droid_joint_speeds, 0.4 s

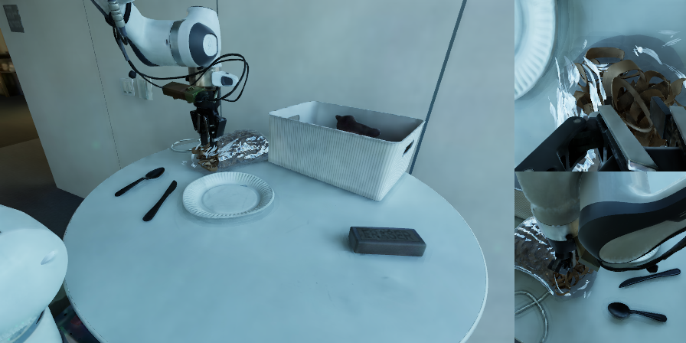R joints 3 8 4 -113 -2 121 28, 580 73 74, 0 0 -100, 34 94 0, 40. Camera -59 -349 354, 83 34 -44, 39 -92 3

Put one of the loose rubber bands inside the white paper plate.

[0.00, 0.00, 0.00, 0.00, 0.00, 0.00, 0.00, 0.54]
